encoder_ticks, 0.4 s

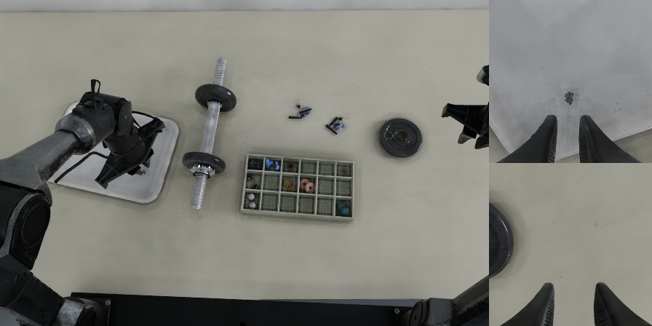R joints -20 108 -78 2 62 -2, 347 -423 107, 3 -1 -100, -33 -94 0, 26. L joints -14 103 -58 0 50 -65, 298 232 54, -2 0 -100, 80 -60 -2, 15. Camera 0 2 855, 36 2 -93, 3 -100 -1
1820,3274,1166,2073,2755,2030,26,1891,3224,1388,2044,2622,1303,15

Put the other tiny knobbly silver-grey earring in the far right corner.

1820,3274,1166,2073,2755,2030,25,1895,3285,1419,2043,2527,1311,15
